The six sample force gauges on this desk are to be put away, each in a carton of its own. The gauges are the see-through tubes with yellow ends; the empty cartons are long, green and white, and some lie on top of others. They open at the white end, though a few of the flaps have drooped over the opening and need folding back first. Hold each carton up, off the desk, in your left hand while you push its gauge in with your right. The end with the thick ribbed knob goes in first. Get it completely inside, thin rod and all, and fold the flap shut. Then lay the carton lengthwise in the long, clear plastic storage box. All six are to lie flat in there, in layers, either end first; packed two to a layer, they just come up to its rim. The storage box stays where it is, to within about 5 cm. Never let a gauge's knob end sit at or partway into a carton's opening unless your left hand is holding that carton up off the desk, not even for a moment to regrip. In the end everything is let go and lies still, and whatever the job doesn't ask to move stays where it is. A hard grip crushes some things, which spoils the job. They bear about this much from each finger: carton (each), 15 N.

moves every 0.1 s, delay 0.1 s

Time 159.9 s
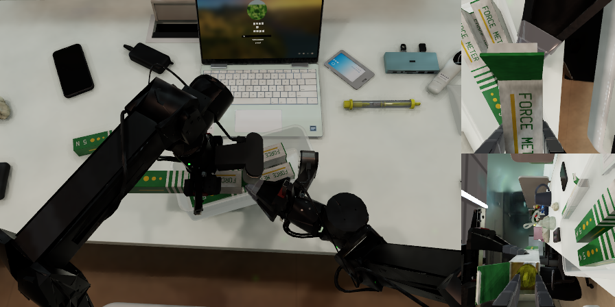C563 R493671319414501551502600500014 L477672319517599499496499400032

R515497499
R507497497500499500485
R503498498500499500485
R500500499500499500496
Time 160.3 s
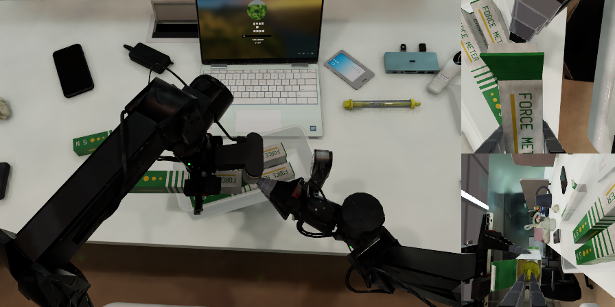C563 R496670319414500551501600501002 L477672319517599499496499400032

R500501499
hold
hold
R493501499
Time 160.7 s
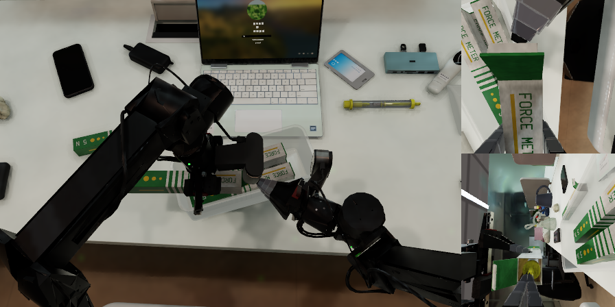C563 R496670318414500551501600501000 L477672319517599499496499400032

R485501500
R479500501
R479500502
R485501502
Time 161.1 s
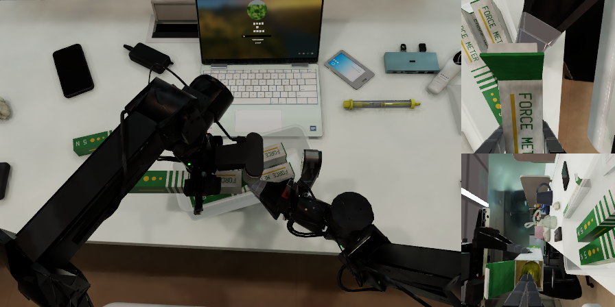C563 R491670318413500550501600501000 L477672319517599499496499400032

R491502501
R506498500
R518494500
R527485500
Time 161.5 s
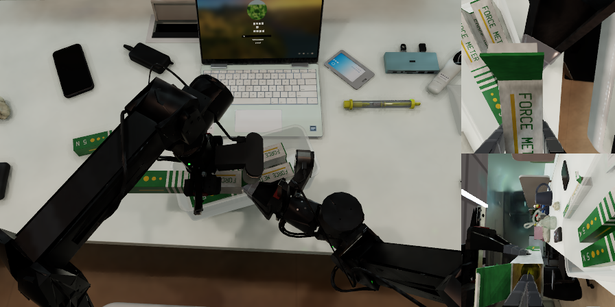C563 R490669319414501551501600501000 L477672319517599499496499400032

R528479499
R517475498
R505474498
R492483499
